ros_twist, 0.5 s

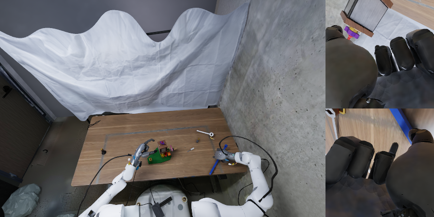R 416 -510 56, 35 -33 -88, -65 -76 3, 27, tips -69 -147 219, -69 -184 220, -31 -144 124, -10 -148 121, 4 -149 111. L 476 28 228, 21 -94 -27, 97 22 0, 76, tips -63 119 229, -62 209 230, -23 143 133, -4 147 129, 11 154 118. Camera -90 -40 1311, 67 -1 -75, -6 -100 -3

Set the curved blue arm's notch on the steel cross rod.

right_twist: {linear: {x: 0.001, y: 0.000, z: -0.002}, angular: {x: 0.00, y: -0.03, z: 0.00}}
right_gripper: {position: 0.028}
right_thumb: {thumb_x: 0.000, thumb_y: 0.000, thumb_z: 0.000}
right_index: {index_x: 0.000, index_y: 0.000, index_z: 0.000}
right_middle: {middle_x: 0.000, middle_y: 0.000, middle_z: 0.000}
right_ring: {ring_x: 0.000, ring_y: 0.000, ring_z: 0.000}
right_little: {little_x: 0.000, little_y: 0.000, little_z: 0.000}
left_twist: {linear: {x: 0.000, y: 0.000, z: 0.000}, angular: {x: 0.00, y: 0.00, z: 0.00}}
left_gripper: {position: 0.078}
left_thumb: {thumb_x: 0.000, thumb_y: 0.000, thumb_z: 0.000}
left_index: {index_x: 0.000, index_y: 0.000, index_z: 0.000}
left_middle: {middle_x: 0.000, middle_y: 0.000, middle_z: 0.000}
left_ring: {ring_x: 0.000, ring_y: 0.000, ring_z: 0.000}
left_little: {little_x: 0.000, little_y: 0.000, little_z: 0.000}
